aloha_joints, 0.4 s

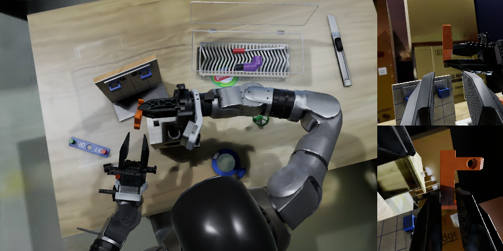R joints -49 -59 50 -19 -7 -19 -8, 274 28 226, 34 92 16, 19 -24 95, 12. L joints -8 58 -46 -23 -16 -46 27, 232 67 205, 69 -53 49, -55 -83 -11, 26. Camera 100 19 931, 15 -8 -99, -46 -89 0
[-0.143, 1.011, -0.809, -0.407, -0.272, -0.812, 0.463, 0.32, -0.858, -1.035, 0.873, -0.324, -0.123, -0.332, -0.141, 0.15]

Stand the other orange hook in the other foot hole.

[-0.163, 1.003, -0.811, -0.419, -0.288, -0.788, 0.460, 0.30, -0.855, -1.036, 0.864, -0.334, -0.121, -0.330, -0.142, 0.00]
